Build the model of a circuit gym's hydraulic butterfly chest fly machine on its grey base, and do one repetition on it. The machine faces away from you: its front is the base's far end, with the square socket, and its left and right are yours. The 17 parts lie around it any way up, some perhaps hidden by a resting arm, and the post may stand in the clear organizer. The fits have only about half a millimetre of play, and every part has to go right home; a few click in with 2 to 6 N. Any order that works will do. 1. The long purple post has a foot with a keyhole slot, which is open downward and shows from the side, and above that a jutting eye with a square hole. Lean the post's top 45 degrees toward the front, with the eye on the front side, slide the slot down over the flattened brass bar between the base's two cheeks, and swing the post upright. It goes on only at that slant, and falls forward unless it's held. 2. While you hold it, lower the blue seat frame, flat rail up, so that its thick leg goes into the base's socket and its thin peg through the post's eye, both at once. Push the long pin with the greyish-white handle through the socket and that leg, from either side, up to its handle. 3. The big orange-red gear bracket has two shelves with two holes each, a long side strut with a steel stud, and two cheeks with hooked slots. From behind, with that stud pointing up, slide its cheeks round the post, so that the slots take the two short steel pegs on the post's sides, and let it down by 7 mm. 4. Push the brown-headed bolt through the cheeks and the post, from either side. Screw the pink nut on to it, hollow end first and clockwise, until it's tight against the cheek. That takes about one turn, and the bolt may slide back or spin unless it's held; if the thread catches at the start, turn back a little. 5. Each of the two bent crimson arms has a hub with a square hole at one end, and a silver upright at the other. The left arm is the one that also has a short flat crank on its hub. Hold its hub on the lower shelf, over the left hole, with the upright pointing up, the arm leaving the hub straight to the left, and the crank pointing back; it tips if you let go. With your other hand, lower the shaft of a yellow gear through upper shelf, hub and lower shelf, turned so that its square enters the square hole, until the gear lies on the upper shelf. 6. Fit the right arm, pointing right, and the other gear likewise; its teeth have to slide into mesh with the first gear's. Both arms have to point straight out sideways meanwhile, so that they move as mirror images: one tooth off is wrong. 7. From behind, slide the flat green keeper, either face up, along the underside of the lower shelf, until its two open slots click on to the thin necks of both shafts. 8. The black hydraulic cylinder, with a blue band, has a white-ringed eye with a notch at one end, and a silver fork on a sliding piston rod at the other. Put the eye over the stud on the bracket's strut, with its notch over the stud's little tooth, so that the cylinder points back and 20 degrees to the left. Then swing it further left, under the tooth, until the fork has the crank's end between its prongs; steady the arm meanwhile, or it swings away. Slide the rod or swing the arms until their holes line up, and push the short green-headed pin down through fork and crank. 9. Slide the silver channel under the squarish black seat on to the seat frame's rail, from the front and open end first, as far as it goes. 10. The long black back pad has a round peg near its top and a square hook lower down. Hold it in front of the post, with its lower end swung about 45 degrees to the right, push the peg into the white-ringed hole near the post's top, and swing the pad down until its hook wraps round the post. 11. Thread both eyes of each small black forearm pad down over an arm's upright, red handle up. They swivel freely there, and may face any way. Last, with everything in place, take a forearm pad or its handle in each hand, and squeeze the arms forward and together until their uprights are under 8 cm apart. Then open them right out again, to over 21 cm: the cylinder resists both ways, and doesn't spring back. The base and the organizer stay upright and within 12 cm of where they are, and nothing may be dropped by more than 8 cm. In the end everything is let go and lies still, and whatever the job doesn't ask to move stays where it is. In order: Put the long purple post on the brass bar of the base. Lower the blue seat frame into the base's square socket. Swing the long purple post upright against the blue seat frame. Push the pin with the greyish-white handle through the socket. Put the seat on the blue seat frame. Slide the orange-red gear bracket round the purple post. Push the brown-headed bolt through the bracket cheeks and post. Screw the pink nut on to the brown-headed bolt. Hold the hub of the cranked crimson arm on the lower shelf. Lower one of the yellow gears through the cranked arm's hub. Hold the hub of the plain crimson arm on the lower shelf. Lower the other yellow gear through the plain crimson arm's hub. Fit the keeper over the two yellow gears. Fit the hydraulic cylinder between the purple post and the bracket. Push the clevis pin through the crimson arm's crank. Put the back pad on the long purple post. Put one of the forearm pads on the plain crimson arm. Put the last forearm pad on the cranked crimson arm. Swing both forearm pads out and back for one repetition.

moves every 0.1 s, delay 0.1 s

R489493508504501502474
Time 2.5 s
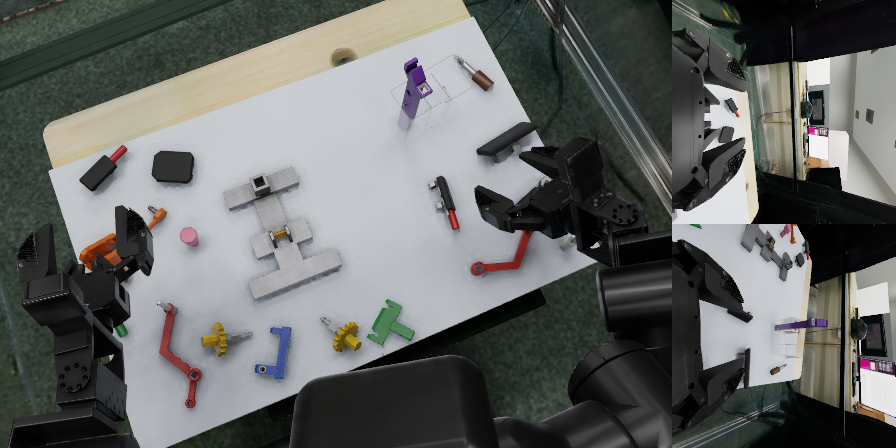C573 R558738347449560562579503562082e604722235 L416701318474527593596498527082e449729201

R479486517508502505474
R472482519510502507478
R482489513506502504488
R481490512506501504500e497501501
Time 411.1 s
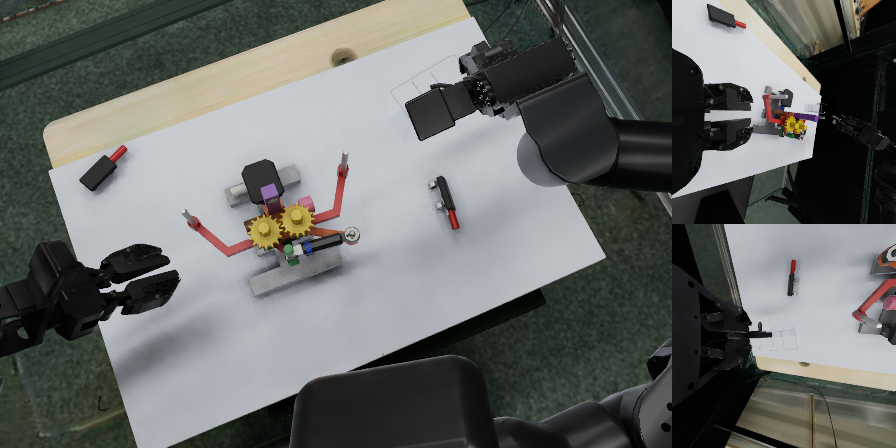C573 R545713370498591542457461582012e619657308 L440727302566560545560494420014e393665192

R479482507498500503490 L497504499504498502500
R479484506498500503490 L499503498501499501500
R472485503496500503490 L500501500502500500500
R466481505496500504490
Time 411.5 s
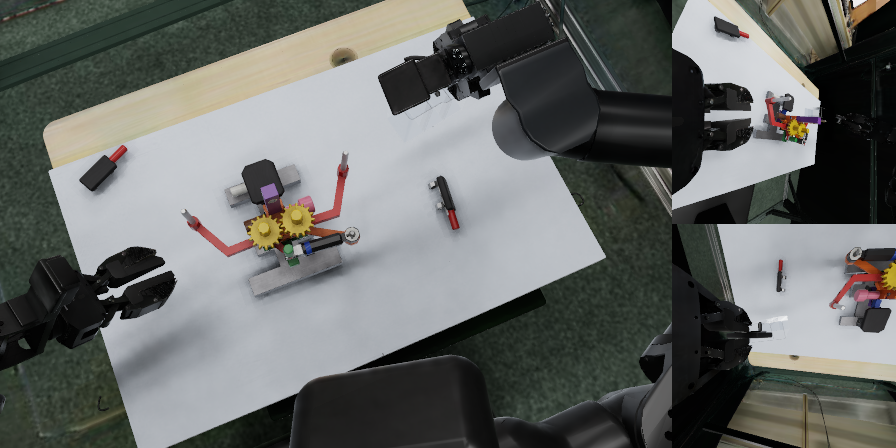C573 R535707371495593537458464583012e611655313 L438729302563559551562500422014e393663188

R478486504498500503490 L500502499500499500500
R478488504498501503490
R471489501496500503490
R464486501496500504490
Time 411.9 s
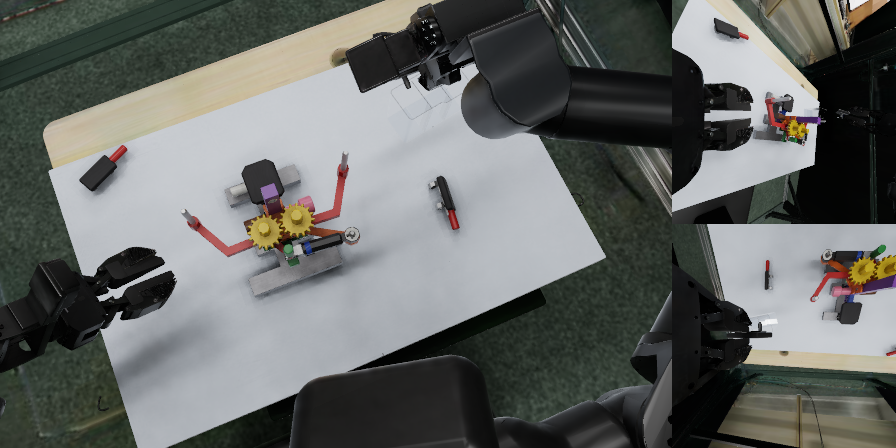C573 R523703371491595531459468585012e602653318 L438729302563558552563501422014e394663188

R477490502497500503490e482489507
R477492500497500503490e482488506
R471492500496501503490
R464493497495500503490
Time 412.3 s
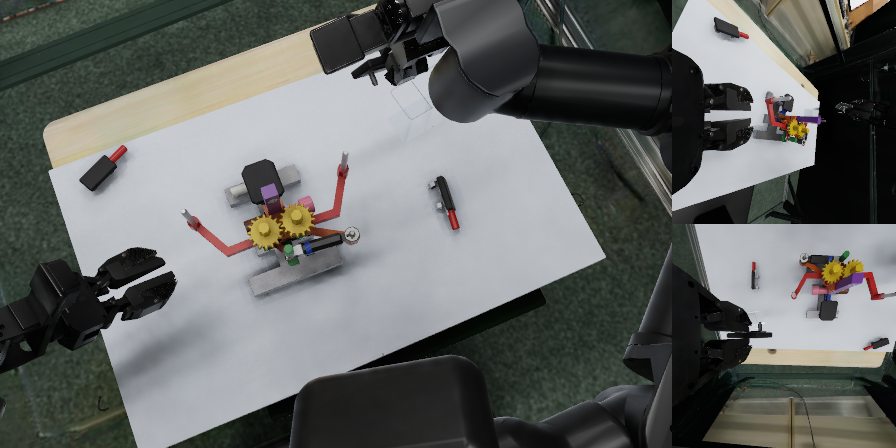C573 R514700371487596526460471587012e594650321 L438729302563558551563501422014e394663188

R477494500497500502490
R477496498497500503490
R470498494495500504490
R465500491494500504490
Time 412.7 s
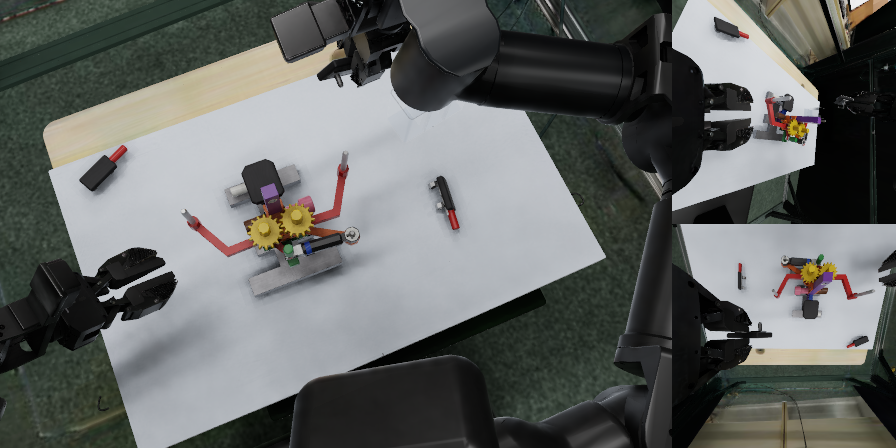C573 R500699368483597518461476589012e582649323 L438729302563558551563501422014e394663188

R478500496496501503490e483495502
R479502493496501503490e485496501
R474503490495500503490
R467506485493499504490
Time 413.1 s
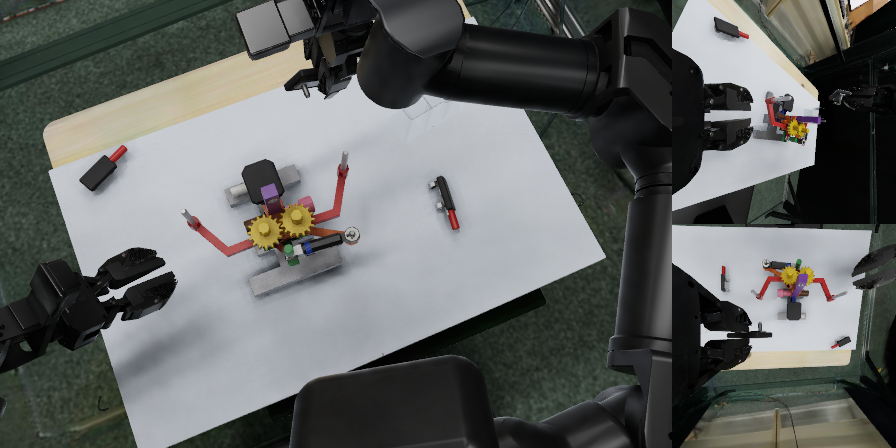C573 R489700364479597510462482591012e574650324 L438729302563558551563501422014e394663188

R479505492496500503490
R484508488495501503490
R482512481493501504490
R478516476492499505490
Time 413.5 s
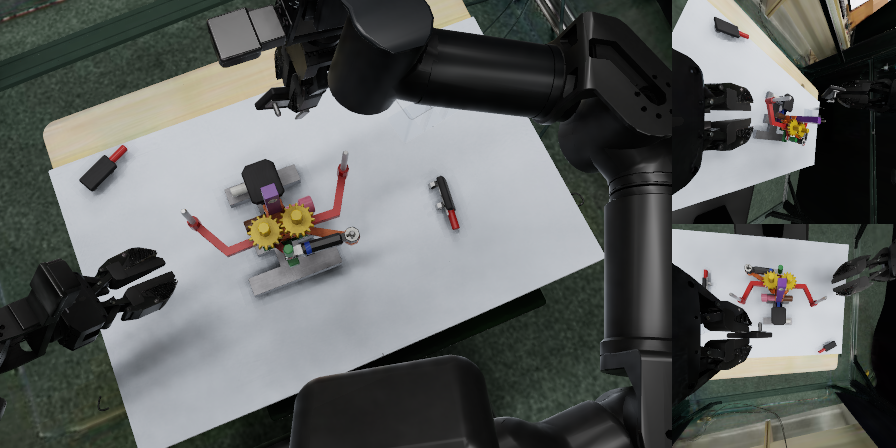C573 R480704358475597502462488592012e567653324 L438729302563558551563501422014e394663188

R486510485495500503490
R494511484496500503490
R496513481495500503490
R498515479495500503490
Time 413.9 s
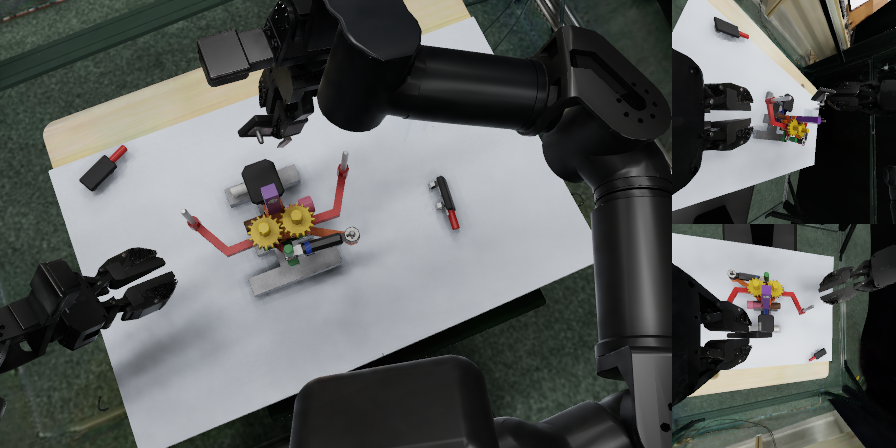C573 R475710350471595494462495592012e565658324 L438729302563558551563501422014e394663188

R497511484496500503490
R498508487497499502490
R499504493
R501500494
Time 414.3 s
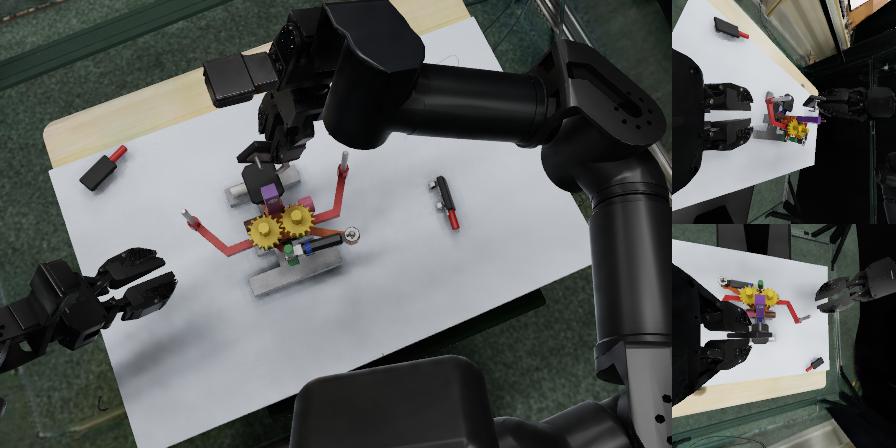C573 R474715343468594488462499592012e567664324 L438729302563558551563501422014e394663188

R503498493
R502499493
R502499494
R502499495
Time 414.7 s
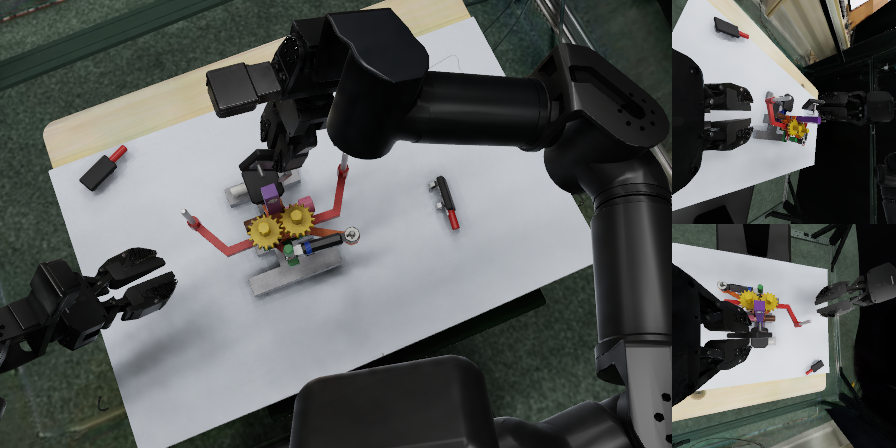C573 R475715340468594488462499592012e568664324 L438729302563558551563501422014e394663188

R502498496
R501498496
R501498497
R501499498
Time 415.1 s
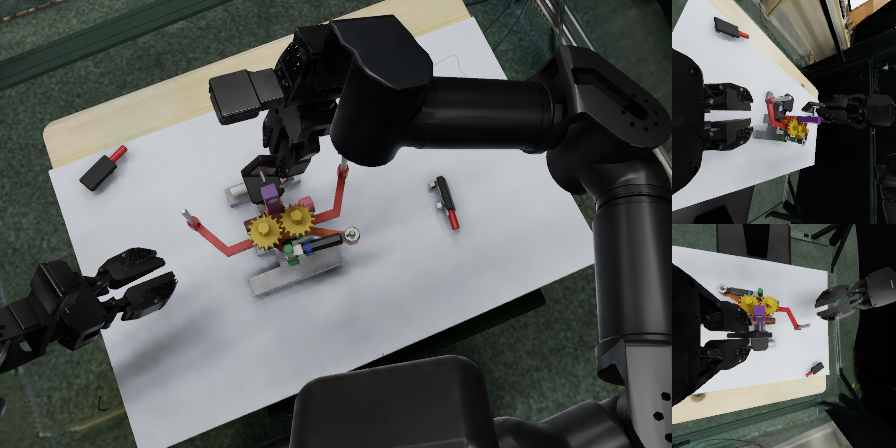C573 R476715338468594488462499592012e569665324 L438729302563558551563501422014e394663188

hold
hold
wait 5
R501500498500500501490
R502500496500500502490
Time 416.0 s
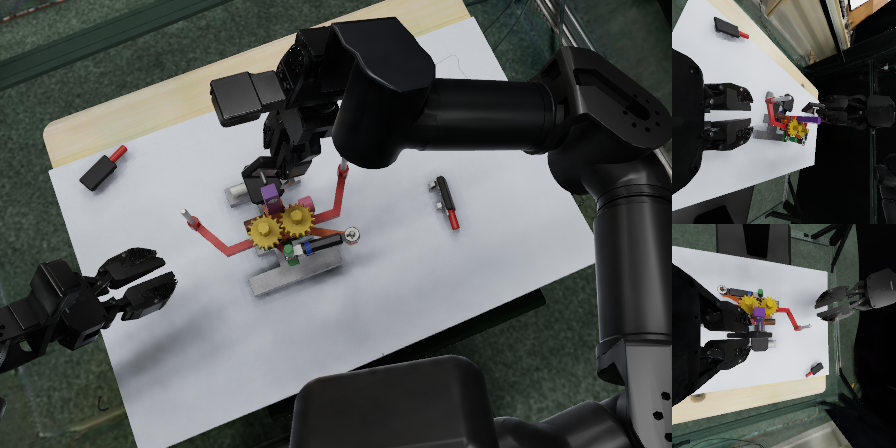C573 R476715338468594488462498592012e569665324 L438729302563558551563501422014e394663188

R502500496
R502500495
R502500495
R502501495
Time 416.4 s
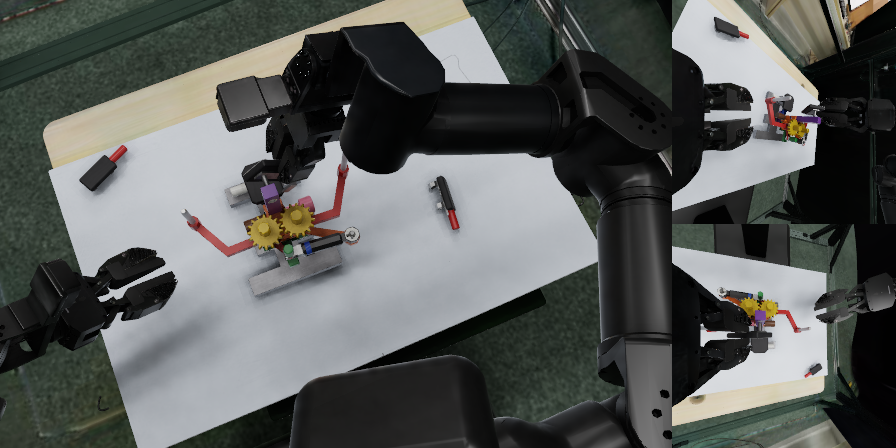C573 R477714336466593488462498592012e571666324 L438729302563558551563501422014e394663188

R501501495
R501500496
hold
hold
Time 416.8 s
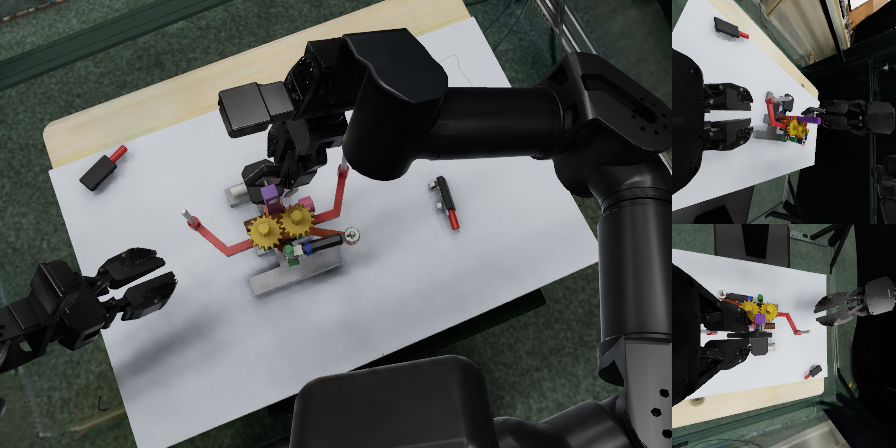C573 R478714335466593488462498592012e571667324 L438729302563558551563501422014e394663188

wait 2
R501501498
R502501495
R502500494
R502500495
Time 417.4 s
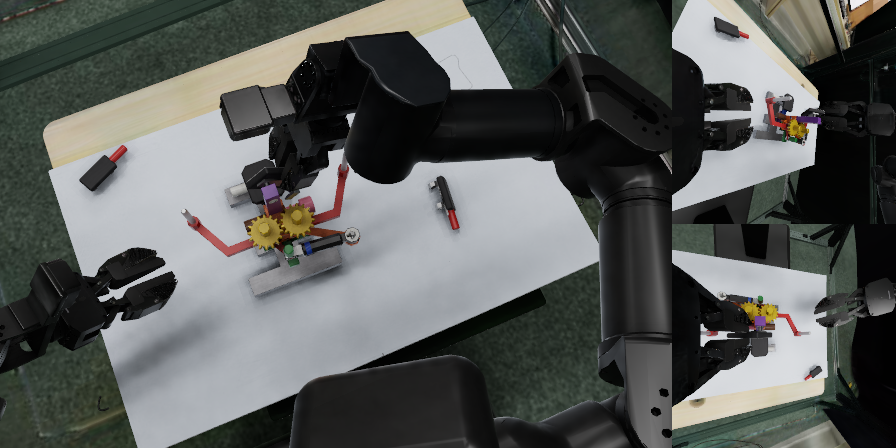C573 R478714333466593488462498592012e572667324 L438729302563558551563501422014e394663188

R501500497
R501501497
R501501497
R501500497
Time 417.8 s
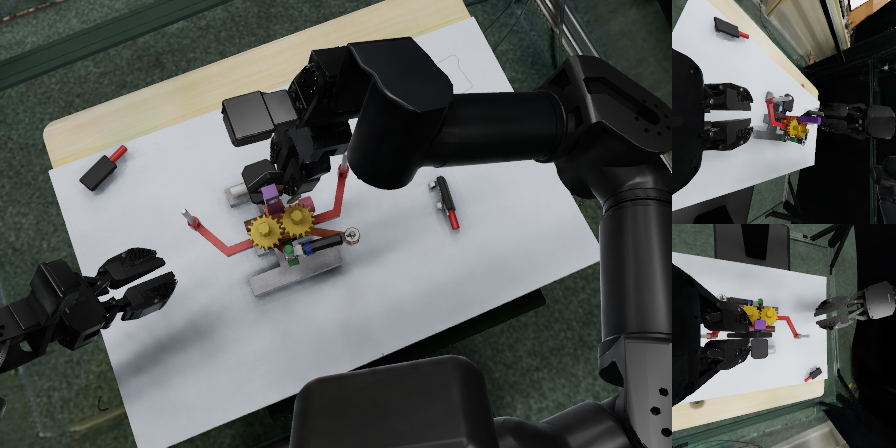C573 R479715332466593488462498592012e572667324 L438729302563558551563501422014e394663188

R501500498
hold
hold
hold
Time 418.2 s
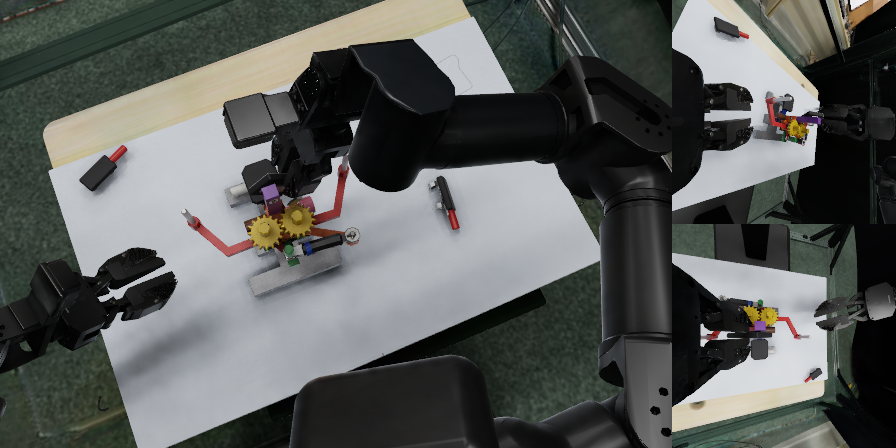C573 R479714331466593488462498592012e574668323 L438729302563558551563501422014e394663188

R499502499497500507490
R499504499495500514490
R500504500494500515490
R499503499494500514490
R499503499494500514490
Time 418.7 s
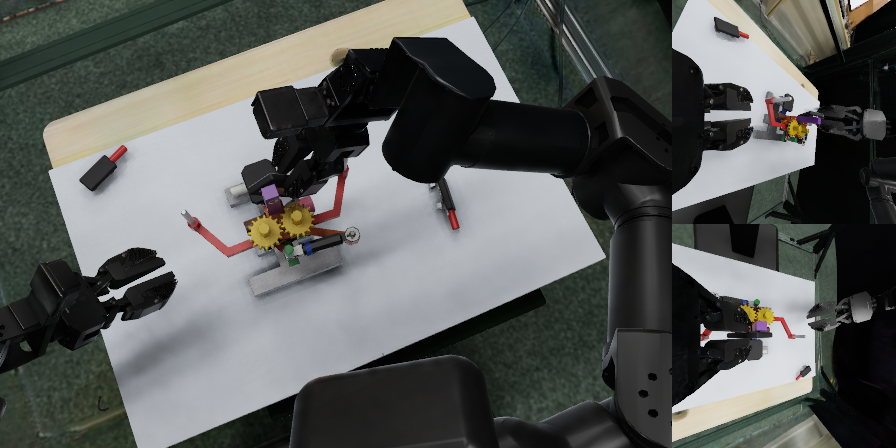C573 R479716331451585482462498592012e582678320 L438729302563558551563501422014e394663188

R499503499495500514490
R499503500495500513490
R499503500494499513490
R499503500494500513490
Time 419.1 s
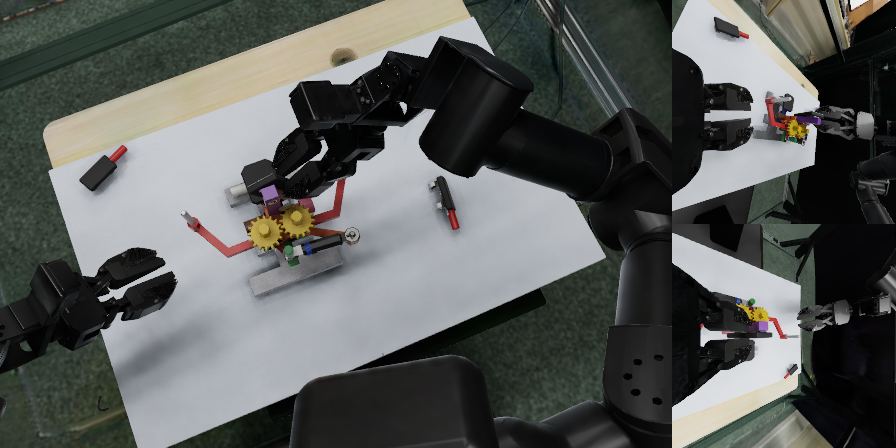C573 R478716331437574476462497593012e589688315 L438729302563558551563501422014e394663188

R499503500495500513490
R499503500495500513490
R499503500494500514490
R499503500494500513490
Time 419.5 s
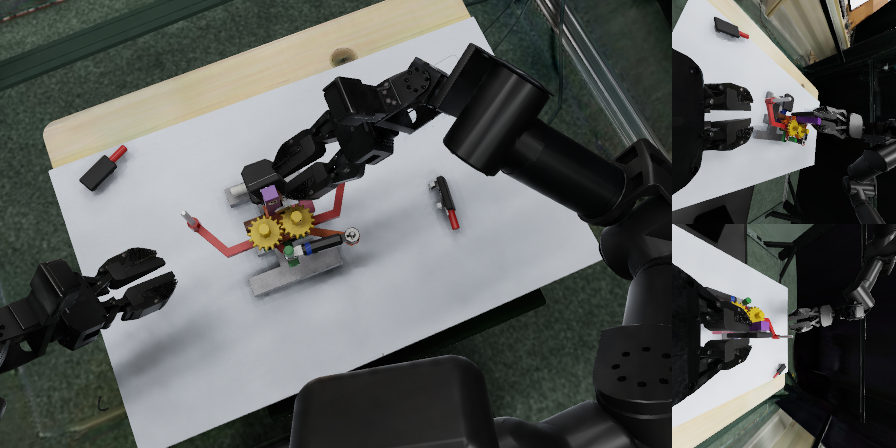C573 R477718331423556470462497592012e596697307 L438729302563558551563501422014e394663188

R499502500495500511490
R498502500496500510490
R498502500496500510490
R499501500497500506490
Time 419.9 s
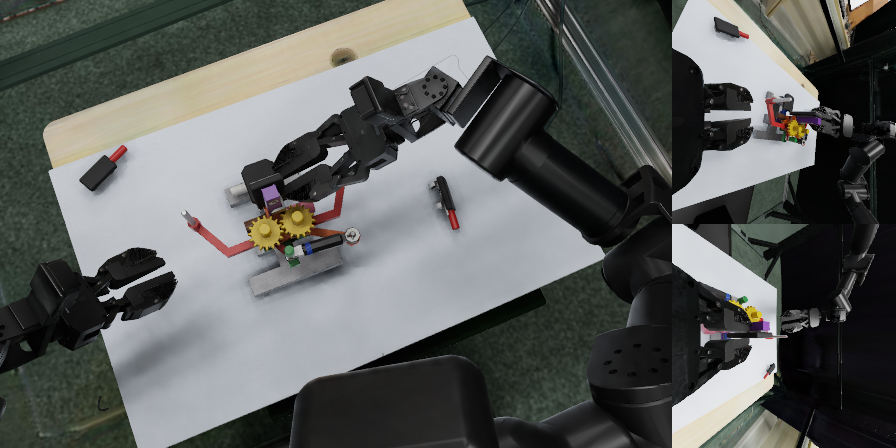C573 R477718330415541466462497592012e598703301 L438729302563558551563501422014e394663188

hold
hold
hold
R500500500500500500514
R500500500500500500511
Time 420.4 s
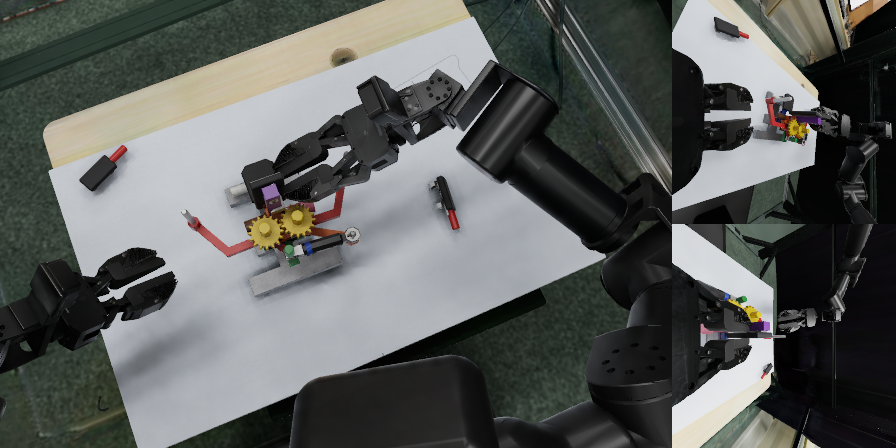C573 R477718331414538466462498593012e599704299 L438729302563558551563501422014e394663188

R501500501500500500509
hold
hold
hold
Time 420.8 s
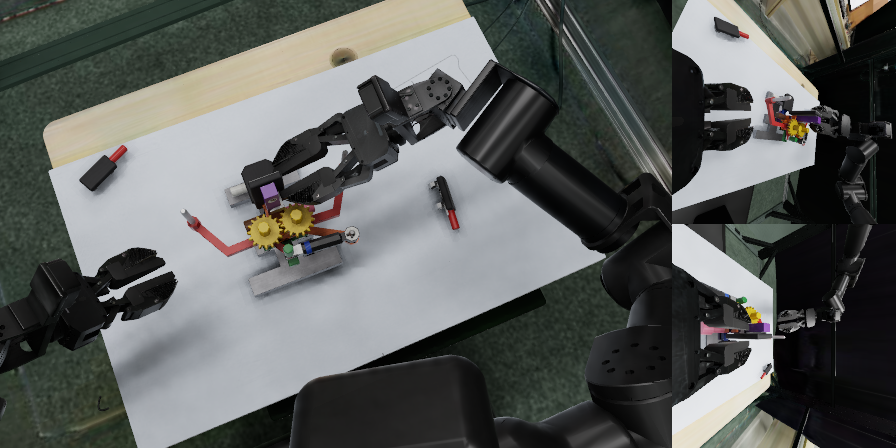C573 R477718331414538466462498593022e599704299 L438729302563558551563501422014e394663188

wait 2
R505498502 L513495503500497501500
R510496504 L526489506500493501500
R511495505 L533483507501494500500
R511495504 L532483507501494500500
R512494504 L534484508500493500500
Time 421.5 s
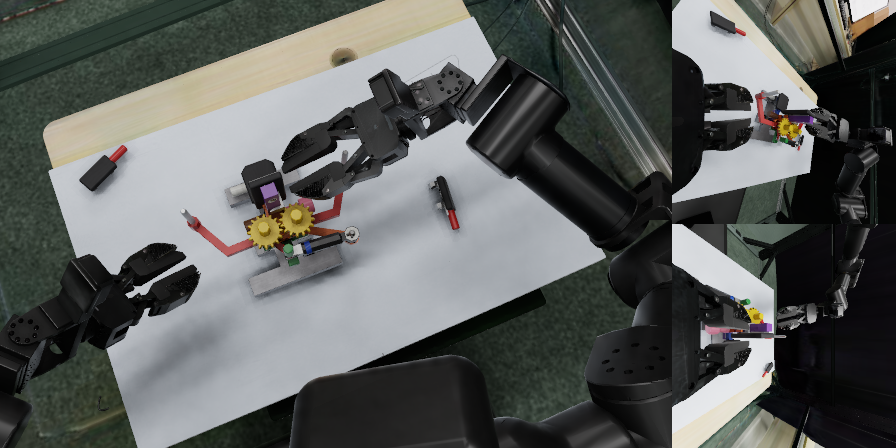C573 R481717332414538466462498593022e601703299 L448726304557559557570501429014e393663189

R512494504 L534484508500493500500
R511493501505498499527 L534483508501494501500
R511493499510496498527 L534483508501494501500
R511492498512496498520 L534482507501494500500
